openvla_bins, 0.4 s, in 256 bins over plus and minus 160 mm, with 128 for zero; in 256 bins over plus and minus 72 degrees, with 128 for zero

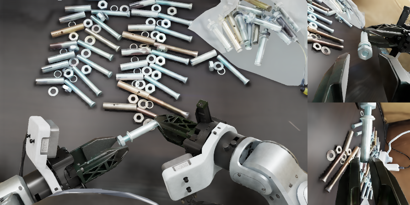R 13 30 693, -75 -29 60, -22 -75 -63, 10. L -53 63 678, 84 -44 30, 45 29 -85, 33. Camera 759, 0 -31 -95

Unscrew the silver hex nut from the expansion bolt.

129 127 128 128 128 128 0 127 128 128 201 89 153 92
